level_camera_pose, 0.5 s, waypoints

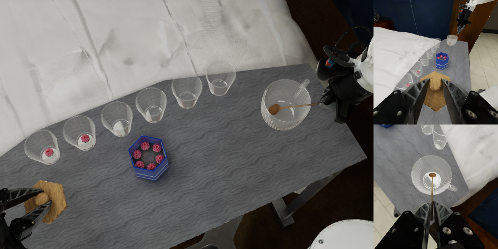R 289 869 394, -27 96 8, 27 -1 96, 7. L -258 795 173, 59 58 57, 69 0 -72, 24. Camera 967, 0 93 37, 100 0 0
R572717348473596508527499596007 L435699293559558557569500428024

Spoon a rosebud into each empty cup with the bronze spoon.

R572708348474596507527500596000 L435699293559558557569500428000
